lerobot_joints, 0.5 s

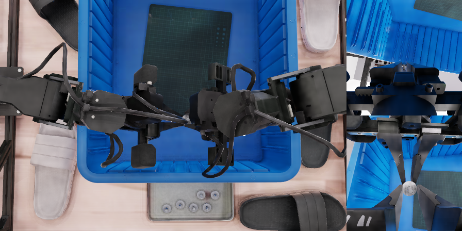R joints 14 90 77 -33 6 15, -86 -27 230, -7 69 -72, 99 -2 -12, 20. L joints -13 90 60 0 -6 -15, -87 -3 212, -9 -87 -48, 98 0 -18, 9. Camera -118 -7 861, 6 2 -100, 0 -100 -2
{"right_j1.pos": 13.6, "right_j2.pos": 89.9, "right_j3.pos": 77.3, "right_j4.pos": -33.1, "right_j5.pos": 5.5, "right_j6.pos": 15.2, "right_grip.pos": 25, "left_j1.pos": -13.0, "left_j2.pos": 89.9, "left_j3.pos": 60.0, "left_j4.pos": 0.5, "left_j5.pos": -6.1, "left_j6.pos": -15.1, "left_grip.pos": 12}

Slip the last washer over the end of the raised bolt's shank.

{"right_j1.pos": 13.5, "right_j2.pos": 89.8, "right_j3.pos": 77.5, "right_j4.pos": -33.0, "right_j5.pos": 5.5, "right_j6.pos": 15.2, "right_grip.pos": 44, "left_j1.pos": -13.0, "left_j2.pos": 89.9, "left_j3.pos": 60.0, "left_j4.pos": 0.5, "left_j5.pos": -6.1, "left_j6.pos": -15.1, "left_grip.pos": 0}
